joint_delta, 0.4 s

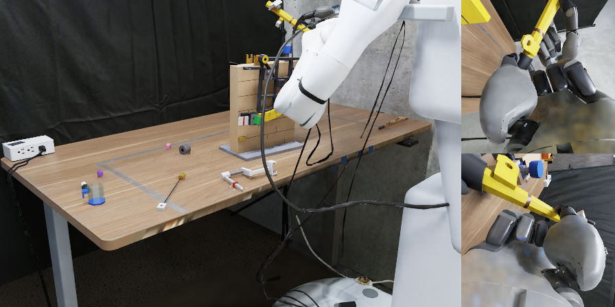R joints -51 -66 13 -131 97 -51 -25, 540 -162 402, 16 95 -29, -66 31 68, 19, tips -77 -149 222, -76 -177 223, -38 -138 130, -17 -140 127, 0 -149 119. L joints 33 22 49 -134 119 -33 -10, 436 -203 331, 93 -20 -31, -2 -87 49, 26, tips -55 153 218, -56 190 220, -22 149 125, -2 151 121, 15 158 110. Camera -520 1135 496, 69 -64 -32, -68 -73 0

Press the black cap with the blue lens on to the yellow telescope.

R498497498500501499500481t500500500i500500500 L493502496504518506501474t500500500l500500500
